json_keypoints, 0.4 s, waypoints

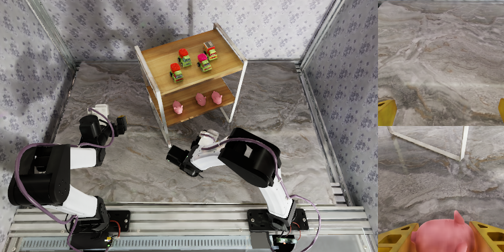R 301 -91 19, 80 -44 -41, -48 -88 -1, 42. L 380 321 69, 89 3 -45, 4 -100 2, 93. Camera -112 -4 852, 50 0 -86, -1 -100 -1
{"right": {"points": [205.1, -38.7, 67.4, 316.3, -63.8, 18.9, 286.4, -118.3, 18.3]}, "left": {"points": [272.6, 318.0, 123.4, 381.6, 264.5, 70.0, 377.4, 377.4, 67.9]}}

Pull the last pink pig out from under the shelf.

{"right": {"points": [225.7, -93.6, 112.1, 332.9, -135.6, 67.5, 298.8, -182.8, 67.9]}, "left": {"points": [272.7, 318.0, 123.6, 381.7, 264.5, 70.3, 377.5, 377.4, 68.1]}}
